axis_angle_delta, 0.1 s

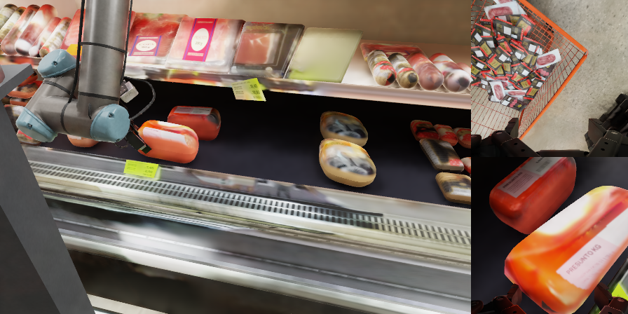R -141 -682 41, -44 -29 -85, -37 92 -13, 88. L 379 312 796, 47 1 -88, 0 100 2, 87. Camera -295 124 508, -12 -82 -55, -99 14 0

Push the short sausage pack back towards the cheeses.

right position: -2.3 1.1 -0.1; rotation: 0.06 0.01 1.00 0.4
